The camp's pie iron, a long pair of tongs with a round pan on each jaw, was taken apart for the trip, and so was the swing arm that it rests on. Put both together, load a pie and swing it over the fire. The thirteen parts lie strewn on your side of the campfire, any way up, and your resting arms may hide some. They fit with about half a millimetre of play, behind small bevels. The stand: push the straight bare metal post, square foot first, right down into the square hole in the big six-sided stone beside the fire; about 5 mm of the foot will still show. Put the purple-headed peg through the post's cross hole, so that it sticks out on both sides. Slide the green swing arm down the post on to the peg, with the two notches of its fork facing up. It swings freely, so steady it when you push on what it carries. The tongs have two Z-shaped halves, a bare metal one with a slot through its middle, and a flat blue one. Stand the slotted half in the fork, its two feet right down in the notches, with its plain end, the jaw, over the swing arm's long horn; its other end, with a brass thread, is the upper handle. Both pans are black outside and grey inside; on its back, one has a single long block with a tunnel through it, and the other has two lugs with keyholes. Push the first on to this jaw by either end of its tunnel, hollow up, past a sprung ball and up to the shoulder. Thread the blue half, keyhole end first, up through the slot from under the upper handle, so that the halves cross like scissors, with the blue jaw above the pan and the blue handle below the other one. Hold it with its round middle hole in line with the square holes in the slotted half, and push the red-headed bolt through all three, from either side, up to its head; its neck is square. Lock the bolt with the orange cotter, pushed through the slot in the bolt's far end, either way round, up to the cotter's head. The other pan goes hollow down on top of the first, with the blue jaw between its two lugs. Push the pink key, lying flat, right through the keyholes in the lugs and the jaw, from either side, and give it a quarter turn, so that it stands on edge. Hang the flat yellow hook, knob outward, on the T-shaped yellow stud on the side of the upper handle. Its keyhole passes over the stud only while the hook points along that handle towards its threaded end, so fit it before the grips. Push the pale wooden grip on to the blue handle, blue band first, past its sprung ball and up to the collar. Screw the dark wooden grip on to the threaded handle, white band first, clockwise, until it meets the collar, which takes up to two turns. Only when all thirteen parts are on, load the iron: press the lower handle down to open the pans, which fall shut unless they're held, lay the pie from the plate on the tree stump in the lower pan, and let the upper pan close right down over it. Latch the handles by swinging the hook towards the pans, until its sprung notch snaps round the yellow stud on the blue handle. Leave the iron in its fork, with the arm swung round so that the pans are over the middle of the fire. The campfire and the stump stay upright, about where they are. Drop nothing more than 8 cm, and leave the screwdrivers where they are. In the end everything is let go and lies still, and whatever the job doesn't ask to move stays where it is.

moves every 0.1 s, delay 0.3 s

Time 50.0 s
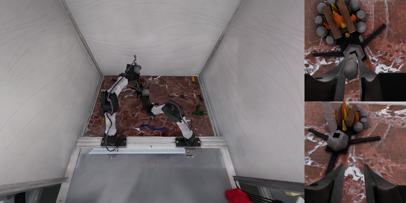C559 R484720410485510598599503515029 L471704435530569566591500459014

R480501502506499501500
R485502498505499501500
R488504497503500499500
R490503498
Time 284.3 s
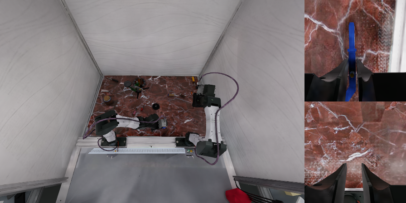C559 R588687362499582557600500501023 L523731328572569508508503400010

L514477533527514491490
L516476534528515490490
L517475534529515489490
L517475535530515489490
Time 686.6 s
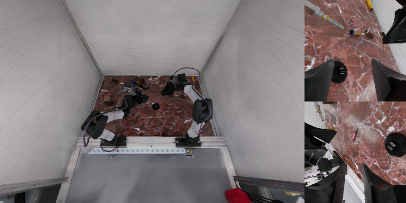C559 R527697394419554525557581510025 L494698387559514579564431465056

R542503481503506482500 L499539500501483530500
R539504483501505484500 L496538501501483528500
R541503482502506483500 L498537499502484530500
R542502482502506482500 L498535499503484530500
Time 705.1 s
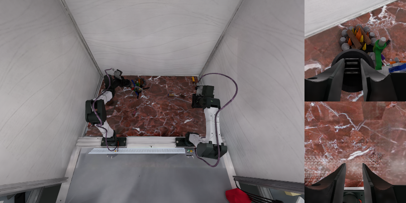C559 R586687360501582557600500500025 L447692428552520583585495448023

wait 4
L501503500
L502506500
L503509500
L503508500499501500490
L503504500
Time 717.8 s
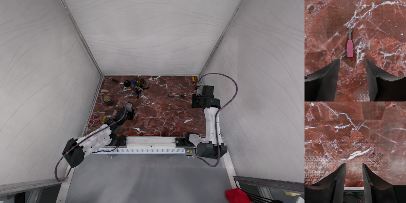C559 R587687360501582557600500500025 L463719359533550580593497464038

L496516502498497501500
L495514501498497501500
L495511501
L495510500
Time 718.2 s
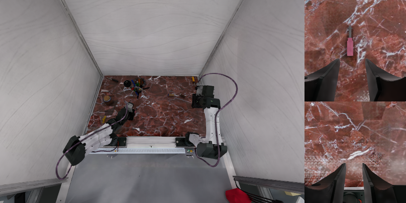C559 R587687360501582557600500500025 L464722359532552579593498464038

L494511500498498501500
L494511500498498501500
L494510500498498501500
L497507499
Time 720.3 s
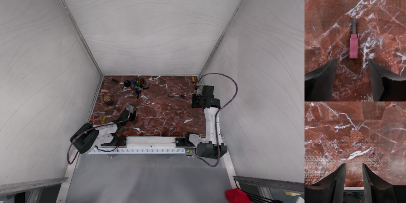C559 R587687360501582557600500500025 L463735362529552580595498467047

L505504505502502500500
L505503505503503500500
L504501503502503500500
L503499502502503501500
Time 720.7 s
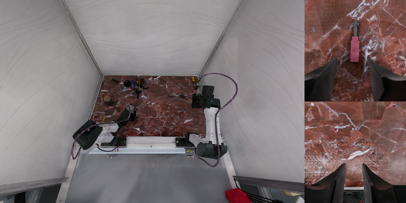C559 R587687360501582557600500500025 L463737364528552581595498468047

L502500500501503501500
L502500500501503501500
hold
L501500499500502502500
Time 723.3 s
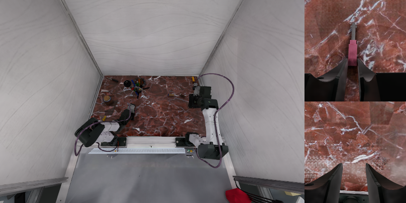C559 R581688362495580560600502506036 L465736365530550581594499466013

R457502523515487508500 L503483505
R460501521514488508500 L503483506503500498490
R458503522514487508500 L504481506503500498490
R457503524514487508500 L503482505
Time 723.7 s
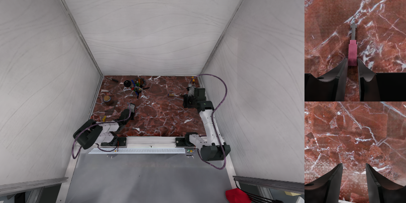C559 R571692366483575565598506519036 L464734365529551581594500466013

R458504523513487508500 L504481505
R455504523513485507500 L503476506
R453504524515484507500 L503472507
R457502521514485506500 L503472507
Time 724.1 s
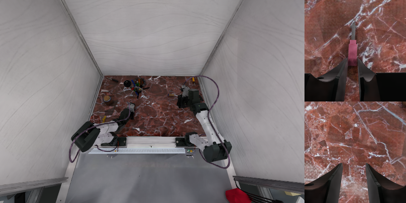C559 R558697370469567568594508534036 L465731365530550581594499466013

R457501520515485507500 L499465511502502499490
R458498521515485507500 L495461514502503500490
R459498520515485507500 L493459515502503500490
R457500519515485507500 L493457519502505500490
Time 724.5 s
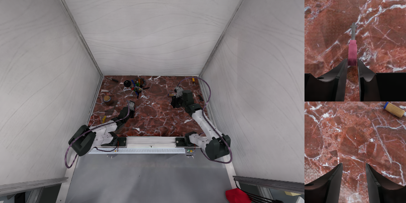C559 R548700374459560568589509545036 L466726367531548582594499465013

R456500518516484508500 L494460521500507500490
R459498516515485507500 L494466520499507501490
R459497516515485507500 L495465521500508500490
R459495515515486507500 L497466519500509500490
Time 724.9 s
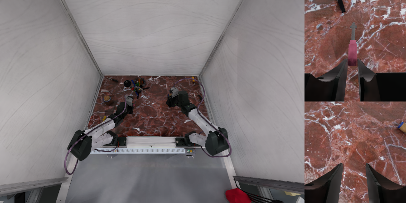C559 R538704379448552568582509556036 L463714372532546583594498465013

R459495514515485508500 L496465520501509500490
R456492516517484508500 L497461523502508499490
R453486520519484509500 L499461524502509499490
R454481520519485509500 L499465522502508499490
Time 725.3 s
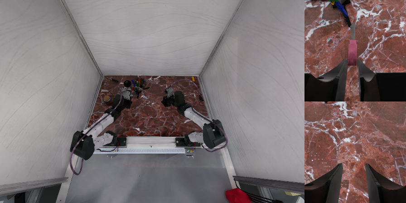C559 R528707383438544565574507566036 L460704379535546581592498461013

R451482519519484510500 L499469520502507499490
R452479520520485510500 L500474516502506499490
R453479519519485510500 L501477514501506499490
R459482515517487508500 L502485513501505499490
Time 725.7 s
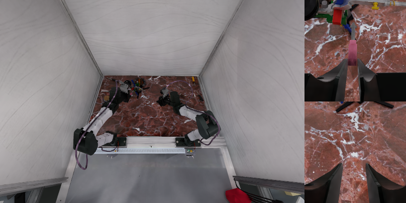C559 R517711387428536560565505575036 L459693387540544580590497457013

R465482512515489507500 L503491512501504499490
R470482509513491506500 L504497511
R474484507511492505500 L504497510
R479486505509493505500 L503492510503501499490
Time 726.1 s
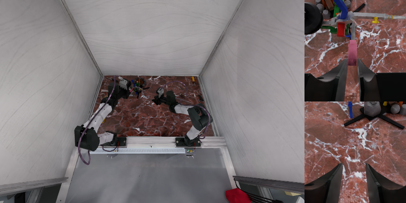C559 R507712391420526555557500582036 L459688391543544579588497454013

R484489505507496504500 L503487509505501499490
R487492505506497503500 L502485508505501499490
R489493506505499502500 L502484508506501499490
R490495507504500501500 L502484508506501499490
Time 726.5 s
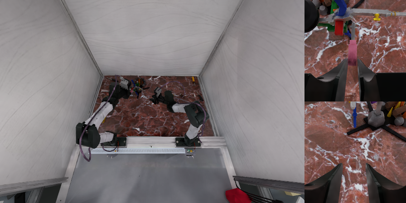C559 R502712393417521552552497585036 L459692392543548576588495453013

R491494507504500501500 L502485508505501499490
R491493506504500501500 L502486507505501499490
R492492505504500501500 L502490505504501499490
R492491504504499501500 L501496502
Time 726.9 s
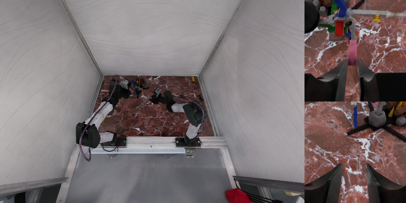C559 R501714394417522551552498585036 L460691393544547577588496453013

R492491504504499502500
R492491504504499502500
R494492503504499501500 L499502499
R496494502503500501500 L499502499
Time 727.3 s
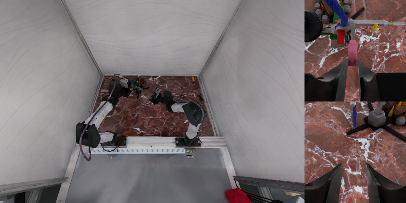C559 R501714394417522552553497585036 L460688395545543579588497452013

R498496502 L499502499
R500497501 L499502499
R500499501 L499502499
L499502499
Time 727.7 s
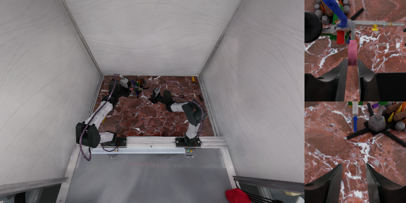C559 R499712395417520552552496585036 L460688395545543578587497451013

L499502499
L499502499
L499502499
L499502499
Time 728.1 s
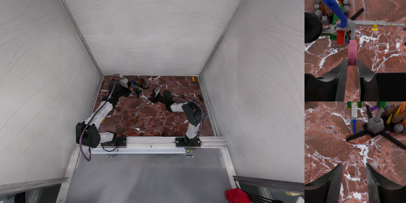C559 R499712395417519552552495585036 L460688395545543578587497452013

L499502499
L500502499
L500502499
L500502499
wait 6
L502502504499499500490
L504503509499498499490
L506503513
L508501517
L510496519501497499490
L512488521503497498490
L511482522504498498490
L508479523505498497490
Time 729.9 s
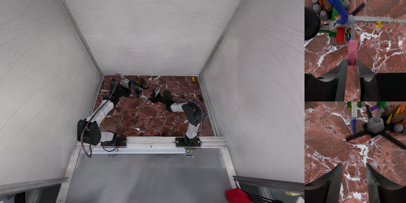C559 R499712395417519552552495585036 L461692396544547577588496452013

L499482519503499498490
L493486514502500499490
L488487513
L485488512
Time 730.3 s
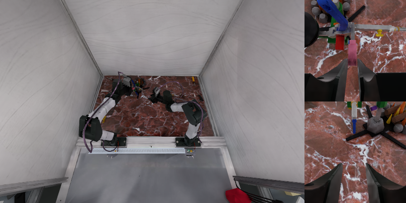C559 R499712395417519552552495585036 L463692400544547577588496452013

L487490512
L489492512
L490491514503503500490
L489488517504503499490
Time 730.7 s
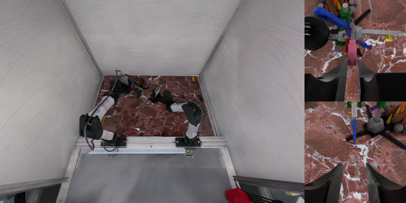C559 R499712395417519552552495585036 L458690404542546578589495454013

L489490517504502499490
L489491517505502499490
L491500512503502500490
L493507509501503500490
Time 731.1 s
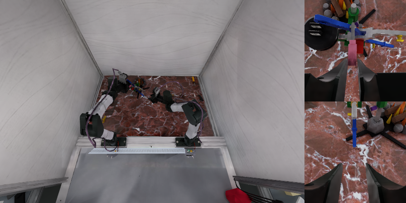C559 R499712395417519552552495585036 L454691406543546578589495454013

L494510507
L494512507
L494512507
L496511506
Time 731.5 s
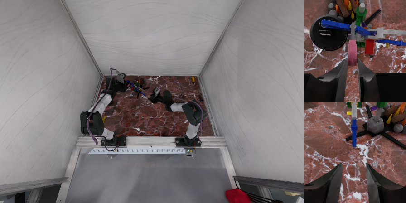C559 R499712395417519552552495585036 L451692408543546578589495454013

L500500508502501500490
L505489509504501500490
L505489508503501500490
L505490508503501500490
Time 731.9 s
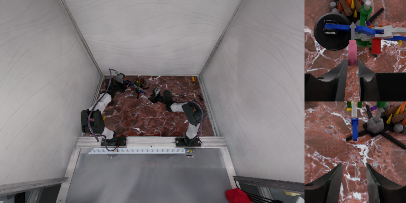C559 R499712395417519552552495585036 L448695410544546578588495454013

L504490508503501500490
L504489508503501500490
L504489508503501500490
L504490508503501500490
L503491506
L503494504
L502497502
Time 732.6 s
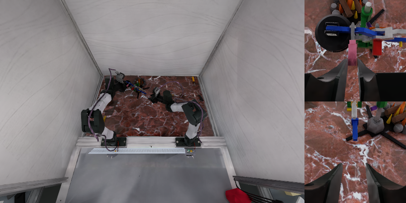C559 R499712395417519552552495585036 L448694411544545578588495453013

hold
hold
hold
hold
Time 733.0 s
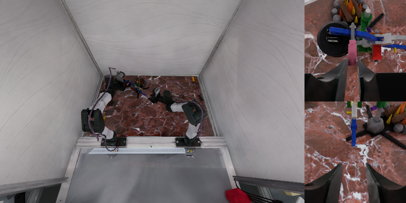C559 R499712395417519552552495585036 L449692412544544578588496453013

R494501503499500500508
R487503507498500501508
R481503511499501501506
R478502513
R480501513
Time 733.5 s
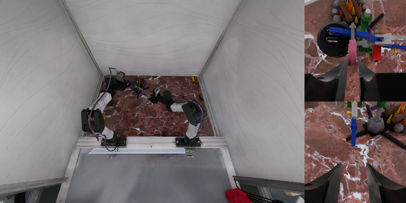C559 R498712395417519552552495585041 L449692412544544578588496453013

R483500513500502501500
R487499512
R490497511
R491495510
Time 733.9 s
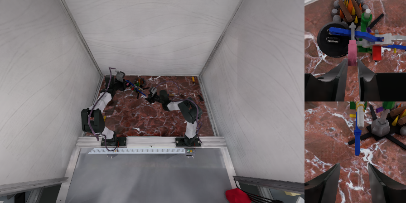C559 R492715398416520551551496586043 L449692412544544578588496453013

R491495509
R491495509
R491496508501501501500
R491496508
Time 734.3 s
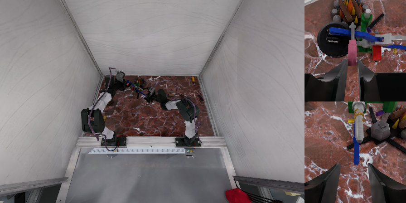C559 R489716400417520552552495585043 L449692412544544578588496453013

R494496506
R496495505
R498495504
R498495504
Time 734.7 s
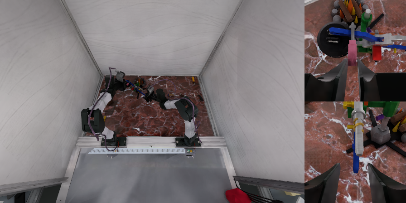C559 R486716402417520552552495585043 L449692412544543578588496453013

R498495504
R498495504
R498495503
R499497502
hold
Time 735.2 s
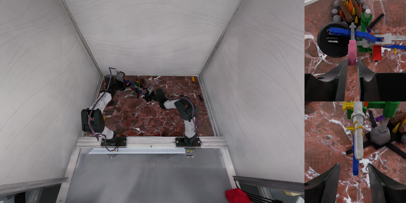C559 R486716402417520552552495585043 L449692412544543578588496453013

hold
hold
hold
R500500500500499501460
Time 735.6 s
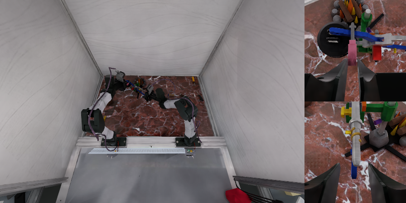C559 R486715403417519553553495585043 L449692412544543578588496453013

R500500500500499501460
R500500500500499501469
R500499500500500500493
R501499500500500500493
R501499500501500500493
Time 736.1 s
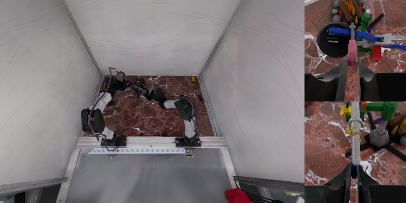C559 R486715403417519553553495585008 L449692412544543579588496453013

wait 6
L493505487498500500490
L486509474496500500490
L488509473496501500490
L482510469495501500490
L479511470496501501490
L473515467496503500490
L470516466497503500490
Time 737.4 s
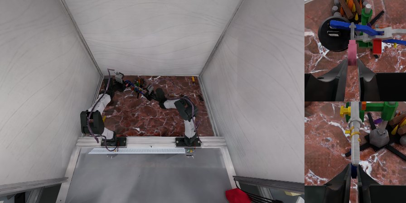C559 R486715403417519553553495585008 L447692409544544579588496453013

L475512470499504500490
L485506485501505500490
L495501497502506500490
L498498505503506500490
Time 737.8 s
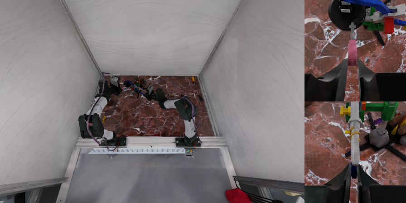C559 R486715403417519553553495585008 L437696403542546578589497454013

L497498510503505500490
L496496509503503500490
L500492509503502499490
L503490508503502499490
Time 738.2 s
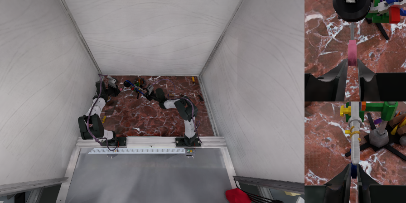C559 R486715403417519553553495585008 L434698402544546577587498452013

L506491509502502499490
L508493509
L509495508
L509496507
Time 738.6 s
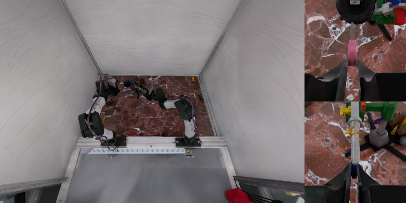C559 R486715403417519553553495585008 L433698404544545578587499451013

L505495505
L502495504
L500495503
L500495503
